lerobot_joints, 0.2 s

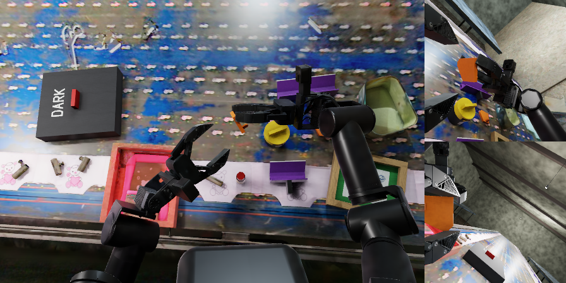R joints -39 -17 25 -61 -44 48 81, 472 9 221, -10 99 14, 61 17 -78, 60. L joints 23 20 -8 -133 -25 3 -32, 404 51 221, 73 -66 -21, -62 -50 -60, 82. Camera 153 -3 1015, 28 9 -95, 4 -100 -8
{"right_j1.pos": -39.2, "right_j2.pos": -17.2, "right_j3.pos": 25.2, "right_j4.pos": -61.4, "right_j5.pos": -43.6, "right_j6.pos": 47.6, "right_j7.pos": 81.0, "right_grip.pos": 58, "left_j1.pos": 23.2, "left_j2.pos": 20.2, "left_j3.pos": -7.9, "left_j4.pos": -133.5, "left_j5.pos": -24.8, "left_j6.pos": 3.2, "left_j7.pos": -31.6, "left_grip.pos": 80}

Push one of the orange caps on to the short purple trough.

{"right_j1.pos": -39.7, "right_j2.pos": -17.9, "right_j3.pos": 26.6, "right_j4.pos": -61.2, "right_j5.pos": -44.5, "right_j6.pos": 47.1, "right_j7.pos": 80.5, "right_grip.pos": 18, "left_j1.pos": 22.5, "left_j2.pos": 20.4, "left_j3.pos": -8.4, "left_j4.pos": -133.1, "left_j5.pos": -24.9, "left_j6.pos": 3.4, "left_j7.pos": -31.4, "left_grip.pos": 80}
